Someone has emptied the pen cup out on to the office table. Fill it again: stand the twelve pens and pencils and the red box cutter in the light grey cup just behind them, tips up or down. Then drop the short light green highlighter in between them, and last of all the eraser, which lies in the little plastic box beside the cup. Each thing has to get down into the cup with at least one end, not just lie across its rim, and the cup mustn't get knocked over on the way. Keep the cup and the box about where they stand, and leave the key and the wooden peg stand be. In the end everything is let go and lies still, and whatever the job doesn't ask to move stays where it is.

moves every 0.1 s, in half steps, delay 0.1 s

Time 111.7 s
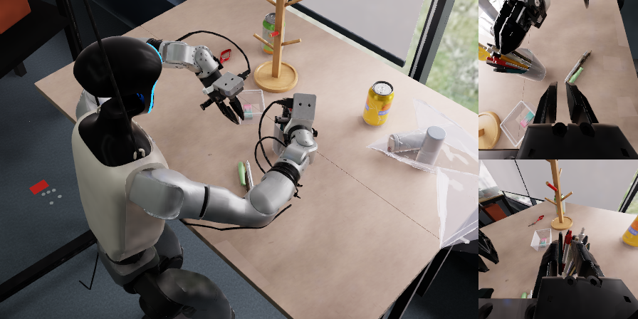C550 R535730477495524597599513502019e512713394 L502735470554574460429514431013e436702491

R502464448498502499500e502490448 L504526462521518516500
R506474439498502499500e497494445 L503526460522518517500
R512474436498504496500 L503524460521518516500
R513476434498504493500 L504526462523518516500
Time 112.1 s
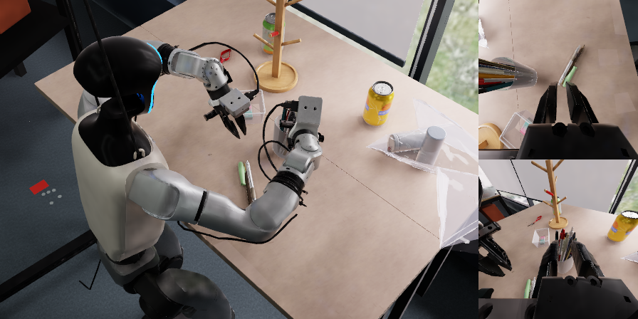C550 R537723466499526597599511498019e513710384 L503738462542583463420515442013e444701489

R511480430498504496500 L505526461525518517500
R513484434 L507522462523516516500
R513482434500502497500 L506524466523514516500
R515484431500504497500 L507526468523516516500
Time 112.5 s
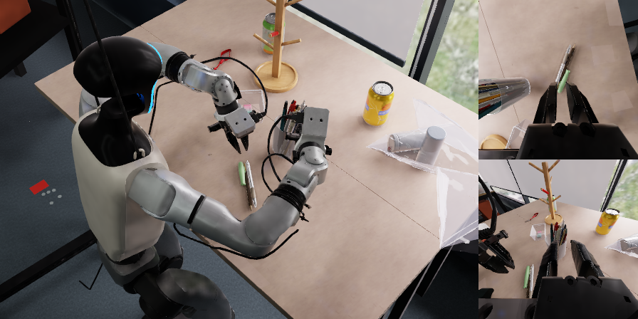C550 R540721454503528596600508495019e511706374 L504742454530590469412513454013e454699484

R517486432499504494500 L506524469523516513500
R516484434501504496500 L508524470525516514500
R518486428501504496500 L507524468525518514500
R518488431501504496500 L510522470523516513500
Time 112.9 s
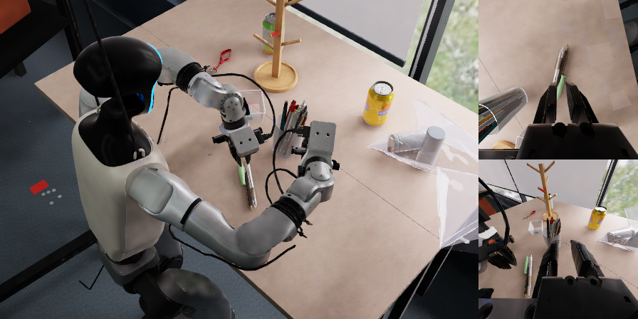C550 R543719442506529596599506492019e508703367 L505745446519595477407510466013e462698477

R520486432501504496500 L511524473523516513500
R521488433499506494500 L511524473523516513500
R521490433499506494500 L511522473524516511500
R513492457 L509514489518508506500
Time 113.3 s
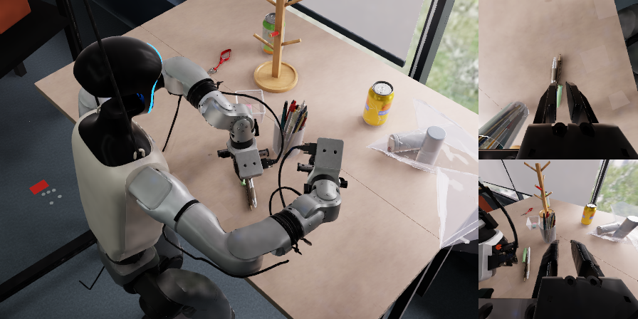C550 R546718430509530595599504489019e505698361 L506749438508599486403505478013e469696467

R512492464501502496500 L508512496515506504500
R512494464 L508514499515506504500
R513498460497506498500 L509514492515510504500
R511498466 L508512496513506503500
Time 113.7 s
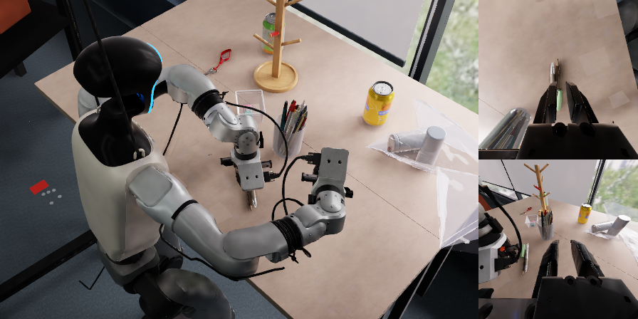C550 R548717424510529595599502489019e503697359 L506751435503600492401502483013e472696461

R509498472 L507508500512504501500
R508498476 L507506500512504501500
R508500476 L509506502512506501500
R508500476497504498500 L509506502510506500500
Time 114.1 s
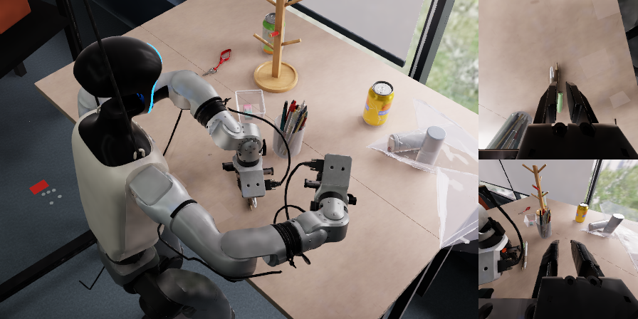C550 R549717420512528595599502487019e502696358 L507753433500600495401500487013e474697457

R508500476 L508506503510504500500
R505500481 L506504505510502500500
R504500488 L506502505508502499500
R503500490 L507500508507500498500
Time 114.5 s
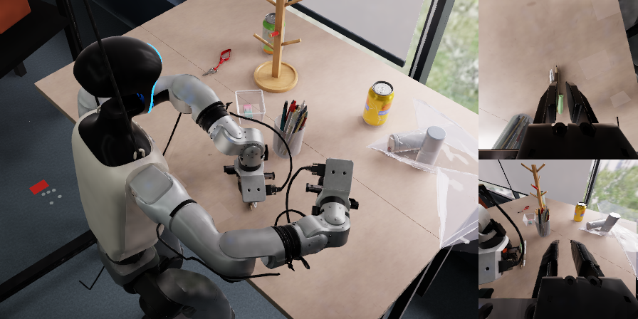C550 R550717418513529595599500487019e502695358 L507754432498600498401498489013e474697454

R503502492 L505500509507500498500
R502502494 L505500509507500498500
R503502492 L504500508507502498500
R502502494 L505500506
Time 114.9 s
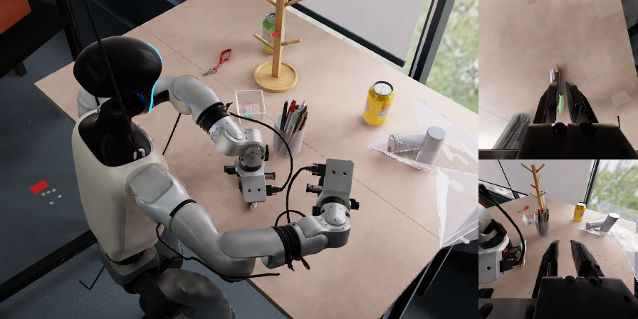C550 R550717417513529595599500486019e502695358 L507754433499600499401498489013e474697454

R501502496 L502500504
hold
hold
hold
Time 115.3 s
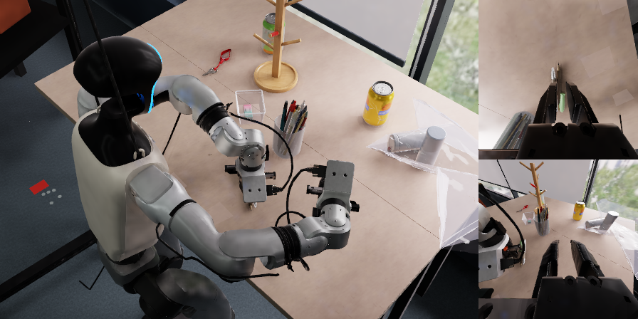C550 R551717417514530595599501486019e501694358 L508754433499600500401499489013e474697454

hold
L500506500500498500500
L500512500
L497516500
L497520500500496500500
L497520500
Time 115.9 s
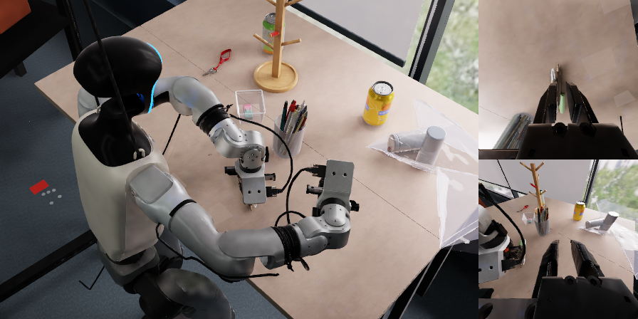C550 R551717417513529595599500486019e501694358 L508755433499600501401499489013e474698453

L497516500
L499516502
L500518500
L500520500
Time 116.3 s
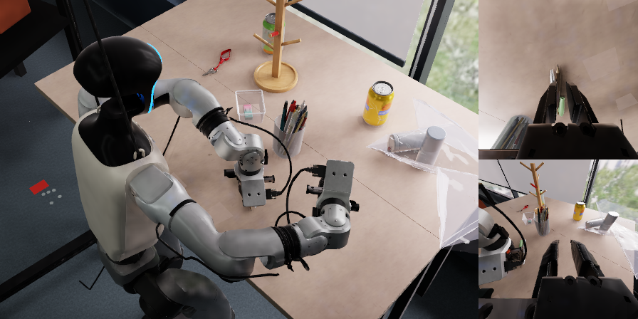C550 R551717417513530595599500486019e501694358 L507758434499600501401500488013e474699453

L500520500
L500516500
L498518499
L498518499
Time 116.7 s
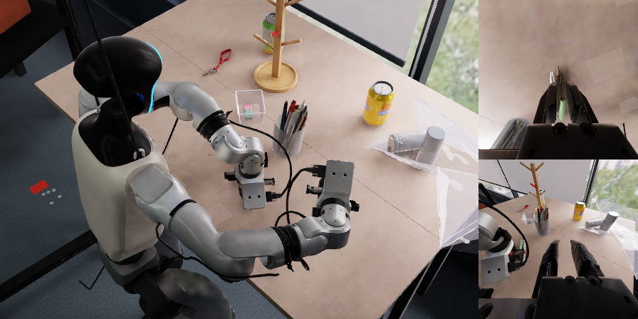C550 R551717417513530595599500486019e501694358 L507760434500600501401500488013e474701453

L498520499
L498518499
L498518499
L498516499
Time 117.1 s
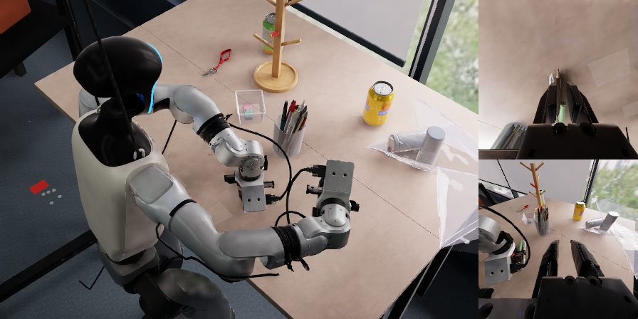C550 R551717417513530595599500486019e501694358 L507763434500600501401500487013e474703452

L498518499
L497516498
L494514498
L498504499
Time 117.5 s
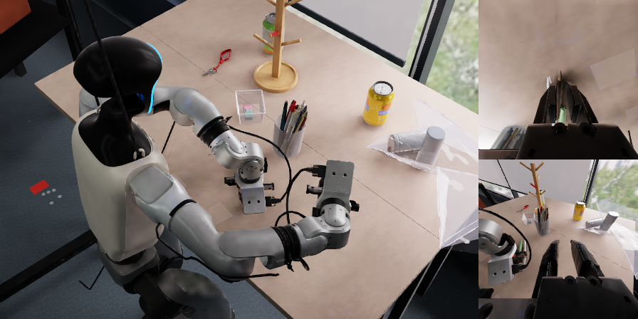C550 R551717417513530595599500486019e501694358 L507765434499600501401500487013e474704452

L498504499
L498504499
L498504499
L498504499
L498504499
L498504499
L498504499
L498504499497498500494
L498504499497498500494
L501490498498498499492
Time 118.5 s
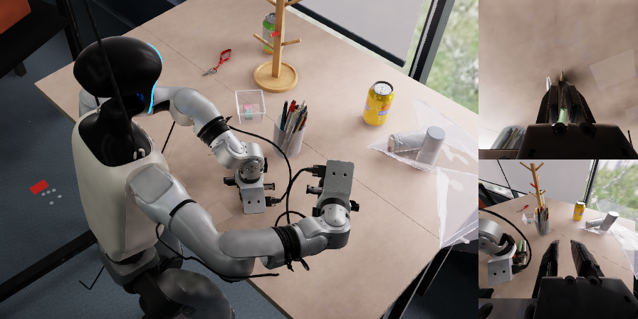C550 R551717417513530595599500486019e501694358 L507765434499600501401499487008e474704452

L498478499500500500494
L495450504494494498495
L494428508488490496495
L492446504490492497495
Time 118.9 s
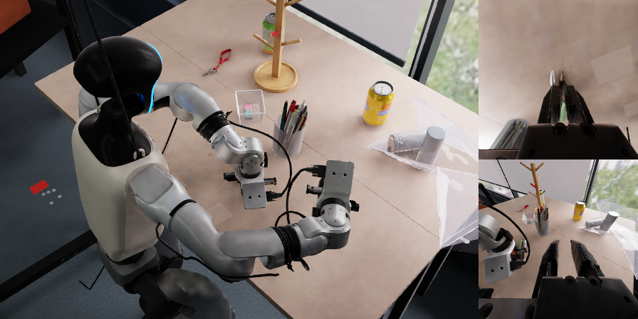C550 R551717417513530595599500486019e501694358 L508760436502600501401502485007e474702455

L492446507483488492495
L493438515477482487495
L496446515480484490495
L496446512479486489495
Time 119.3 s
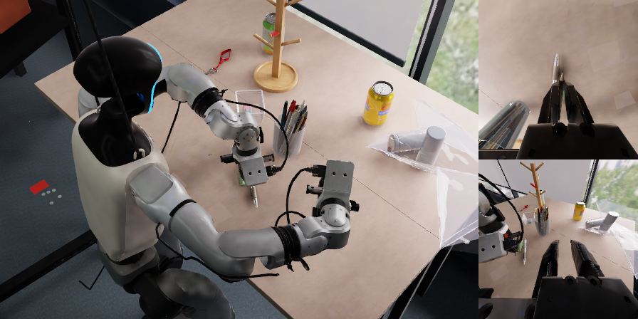C550 R551717417513530595599500486019e501694358 L507751441508599493404506474007e471697464

L497440520475484486495
L500450520480484487495
R483514519484498501495 L497454518479486489495
R465530539470494500495 L499448524475484486495
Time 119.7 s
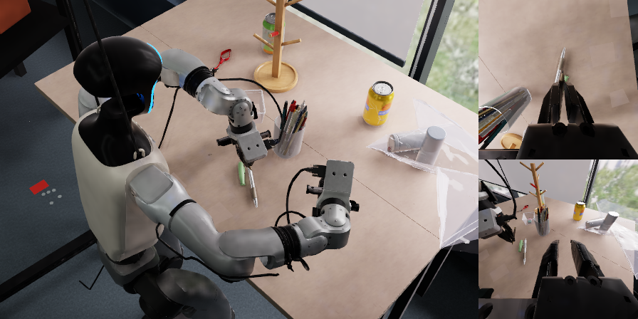C550 R551717417514530594599500485018e501694358 L507743446517597483407510464007e465694473

R465532536472494501500 L500452526480486487495
R462542536468494503500 L500452523478486486495
R461544541462494501500 L502448530477484484495
R465538536467494500500 L502454530480486487495
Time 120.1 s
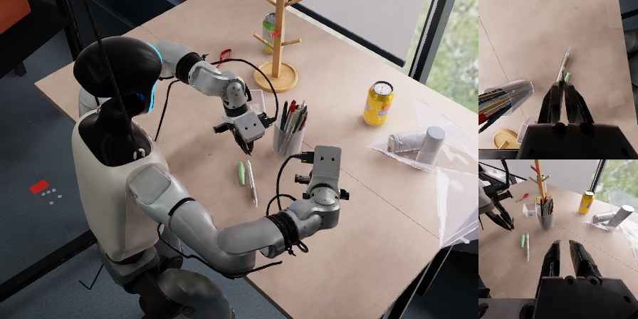C550 R545720424511544589599498489015e502692359 L507737452526593475413512453007e460694480

R463550532463496502500 L502452527478488486495
R460552535459496501500 L502450534475486483495
R466542532466494502500 L503456532478486486495
R466550527462496501500 L504452528477486484495
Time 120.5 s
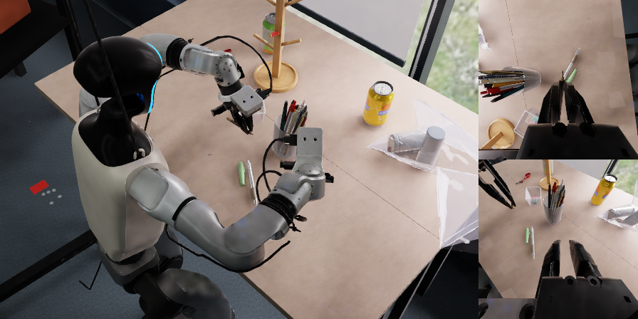C550 R537725432506560580600496495015e505695363 L507731461537588469420513441007e452694485

R466550532460496499500 L505448536475484483495
R467542530467494500500 L503454535478484486495
R469546524463496499500 L506454535478486483495
R466548532458496498500 L505450542476484482495
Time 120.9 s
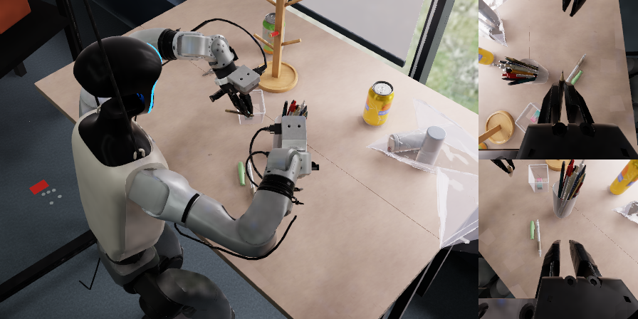C550 R531731438503574567600496499015e511698371 L507725468547581464427512432007e446694488

R470538530466496499500 L503456538479486484495
R473544522462498496500 L505452536478486483495
R472544529461498495500 L505450542475484483495
R467534533468494498500 L505456539479484484495
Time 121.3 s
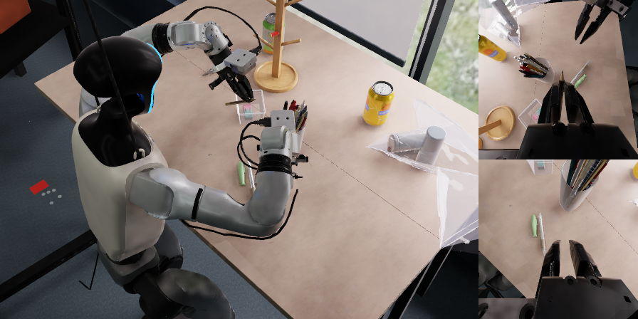C550 R525738445501586552600496504015e514699384 L507720476557573461436510424007e442695490

R474536528464496498500 L507454540478484483495e488510503
R470538532462496496500 L505450546475482480495
R471532531468494496500 L505454542481486483495
R482534524469498494500e481476574 L504454544483486482495
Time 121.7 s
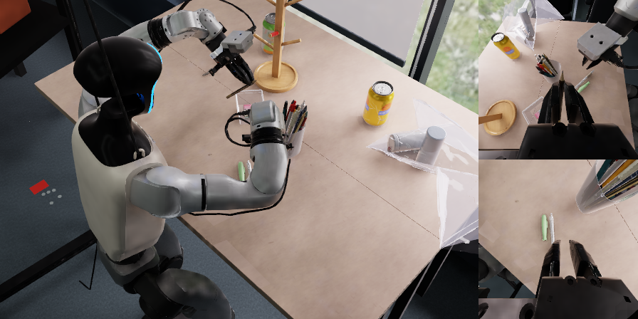C550 R517744452497594534600499510015e514700400 L508715484567563460446504416007e439696490

R485530526470496492500e474468573 L503458542482486484495
R470534532470492497500 L501458544482484484495
R483526515478496499500 L500468526487490487495
R494520511484498495500 L500478507492498491495
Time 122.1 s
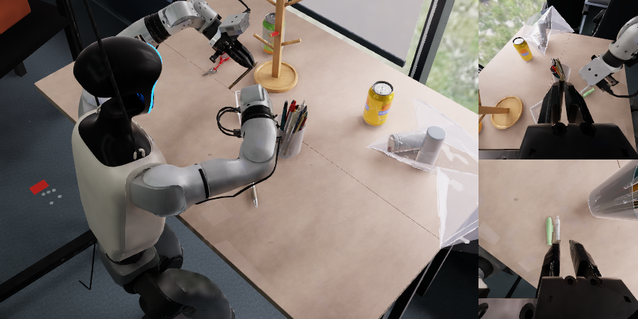C550 R512749456497598518599500512015e510697412 L508710492575555463455501411007e438696491

R500516513486498492500 L500484497495502494495
R494516518486494492500e467482546 L499484494496502495495
R501512516486496492500e469482540 L500486493496504495495
R500512510486498495500 L499486492495504496495
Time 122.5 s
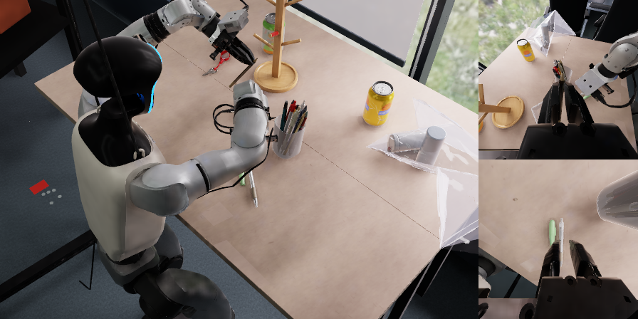C550 R511752459498599510599501513015e506696419 L508709493577553463457500410007e438696491

R497514508488496496500 L500488493
R507508508490496490500 L501492496
R505506509490496490500 L501494498
R507502508493496490500 L501496498
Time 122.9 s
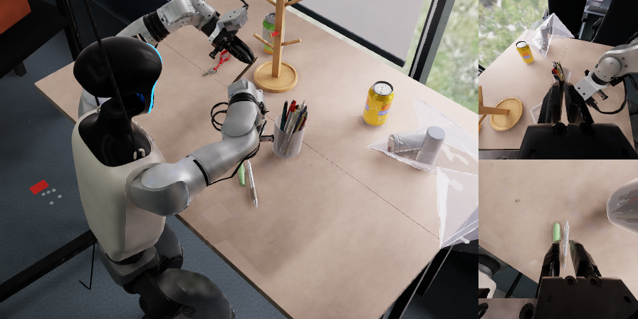C550 R508755460495600504599504514015e502696424 L508708493577551461455499410007e438696491

R514498505496496489500
R515494504497498490500
R512494504499496489500
R510494503500496490500
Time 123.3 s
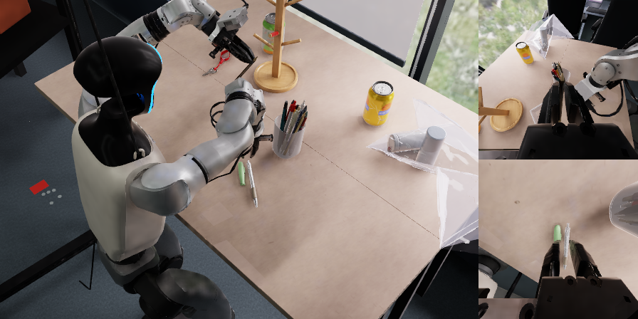C550 R508756460495600502599504513015e499696426 L508708493577551461455499411007e438696491

R512494501500496490500
R509494502499498494500
R504496501
R506498499
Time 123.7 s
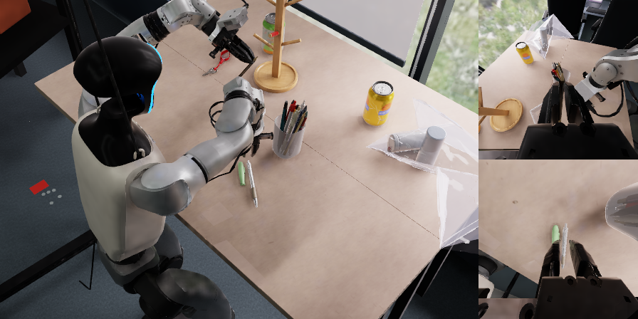C550 R509755461499600502599501515015e499696426 L508708492577551461455499411007e438696491

hold
hold
hold
hold
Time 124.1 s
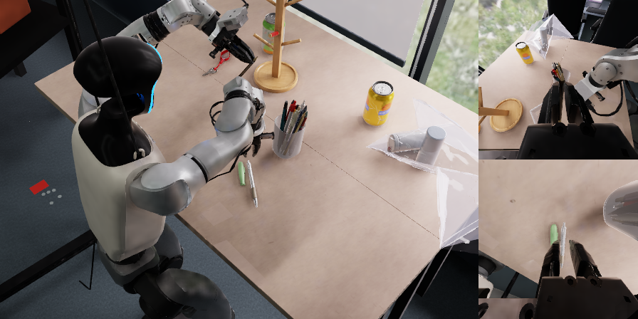C550 R509755461499600501599500515015e499696426 L508708492577551461455499411007e438696491

R502520501500502500500
R506538502500506500500
R506548499
R508542499
R506534499
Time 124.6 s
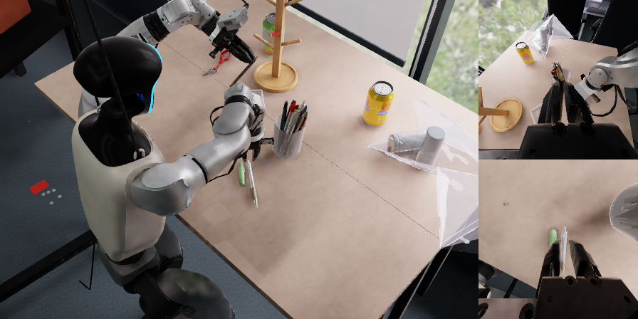C550 R509761461499600501599501513015e498699427 L508708492577551461455499411007e438696491

R503530500
R502524497
R502520497
R501512498
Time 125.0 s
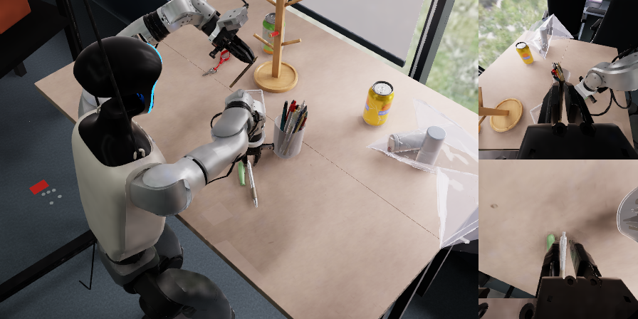C550 R510765461499600502599501513015e497702428 L508708492577551461455499411007e438696491

R500506497
R498504496500500500492
R498504496499500502492
R498488496499502502490
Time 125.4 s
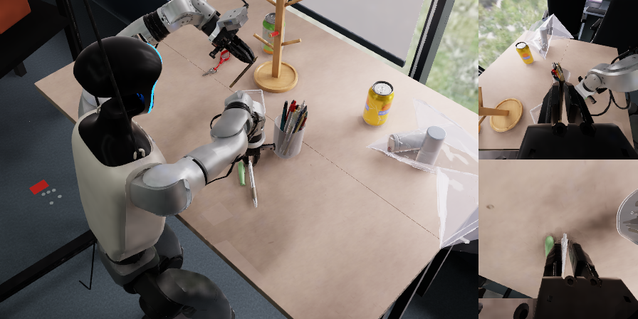C550 R510766462500600502599499514009e497702428 L508708492577551461455499411007e438696491

R498472496499502502492
R501446496506498502493
R504428495515498504493
R499442494514498505493
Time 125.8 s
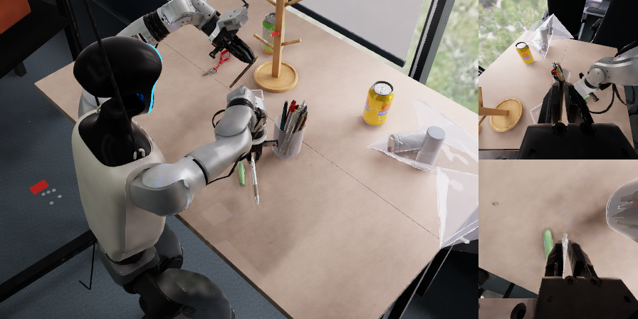C550 R512760460501600504599498512008e500699425 L508708492577551461455499411007e438696491

R496442499522496507493 L520490487495494494495
R503434500532494507493 L540480478490490487495
R506440499531496506493 L536480477488492486495
R502440501531492509493 L532484482487492487495
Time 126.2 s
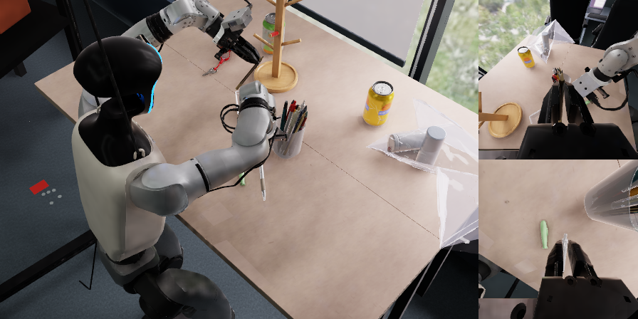C550 R516749458500599517599498511008e508693415 L513706490580547462458499409007e440697490

R503434502535492510493e524470436 L531484483488492486495
R512442501531496506493 L526486482489494489495
R508442503532492507493 L525486484489494489495
R513438503537492508493 L529484482487492487495
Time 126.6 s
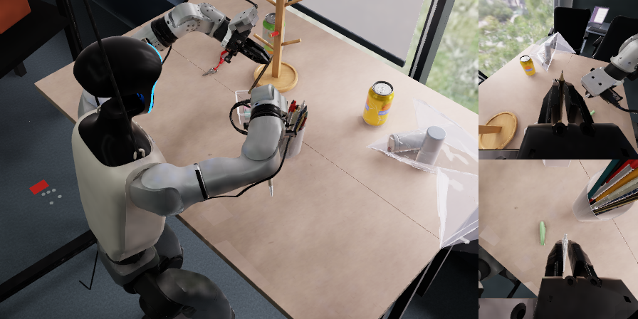C550 R519740457496594533599500513008e512689404 L518704488585538463462496408007e443699489

R518442499532496504493 L526488482490494490495
R519440505533494503493 L538490477485490483495
R522436501536492505493 L554490469480486477495
R528440499533496503493 L548490467481490478495
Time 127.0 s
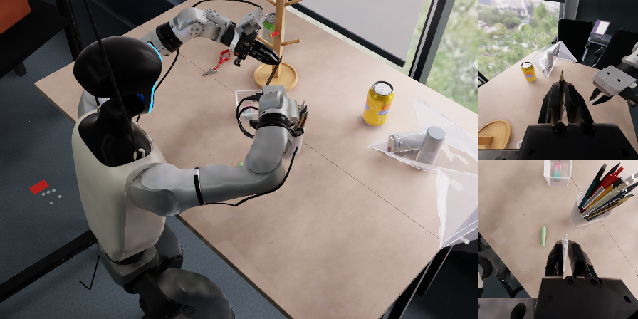C550 R522732456491587549599502514008e514687396 L525703484589529466467492406007e446702488

R528440499536494502493 L540492475485490481495
R531434499540494503493 L536504480488488483495
R532442497534496501493 L529508479490494487495
R533438500536496502493 L517520488495496491507
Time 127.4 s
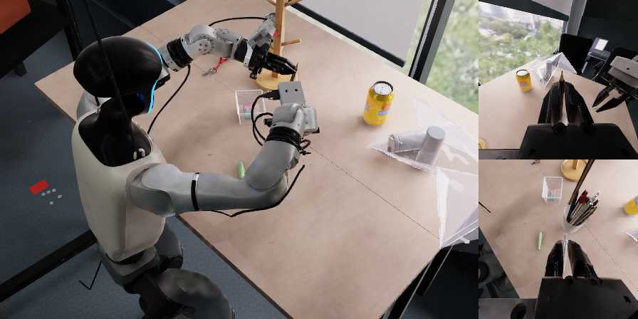C550 R529723454488576564599502516008e514686388 L533704479594517469471486405007e451708485

R537434498539494505493 L509538495
R536442495533498503493 L505538496
R534442496533498500493 L502548494
R535440494534498501493 L496564492
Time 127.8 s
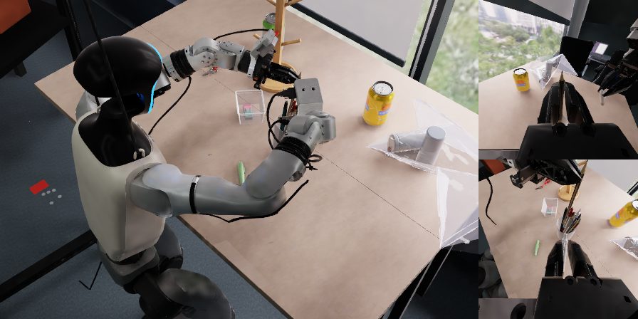C550 R535715453485563576598502518008e514687384 L534710478595513471473485405007e451713483

R537440491534498501493 L496568489
R522456497524498501493 L496564489
R507474500513498500493 L497566488
R499486504507498500493 L498554493
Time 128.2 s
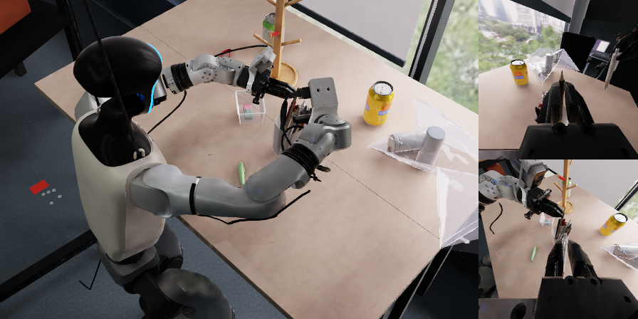C550 R540708452484551584598501518008e514688383 L534722477595514471473485405007e449719481

R496490505 L499546494
R496490505 L500544493
R496488505 L500542493
R496490505 L500532493
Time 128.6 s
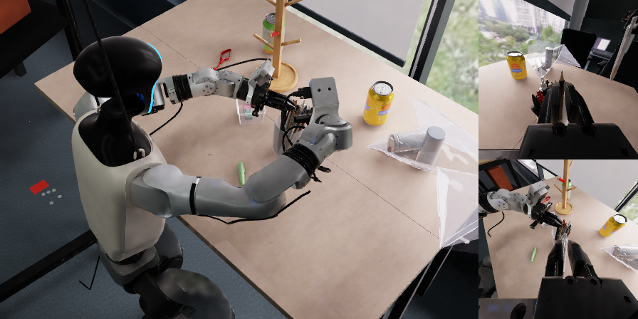C550 R540708452484550585598501518008e514688384 L534730476595513471473485405007e448723479

R499494502 L499516494503500500514
L499510494503502500510
L500492497502502501505
L501478498
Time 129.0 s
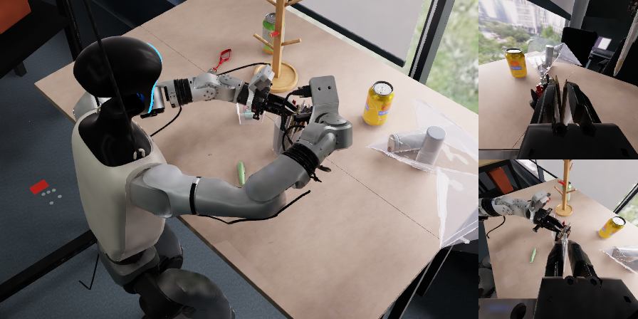C550 R540707452483549586598501519008e514688384 L534732476595513471473486405017e448724479

L492468491511510509510
L481462485522520514510
L470480474529526522506
L464502462529530525500
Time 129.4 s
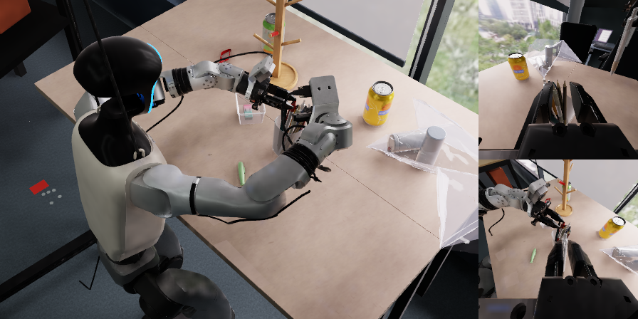C550 R540707452483549586598501519008e514688384 L532727477592521468468493405026e448719482

L463518459530530526500
L464520462532528524500
L466528466533528526500
L464530468533528526500
